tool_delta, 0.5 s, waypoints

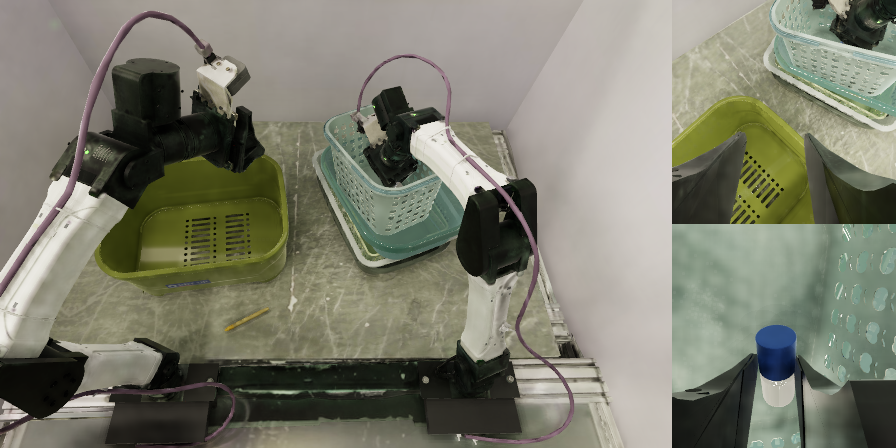R 159 722 555, -6 92 38, 81 -18 56, 27. L -130 485 452, 56 42 71, 79 -1 -62, 45. Camera 853, 3 86 51, 100 -4 0

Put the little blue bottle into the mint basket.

R487492516500493498517 L500500500500500500499
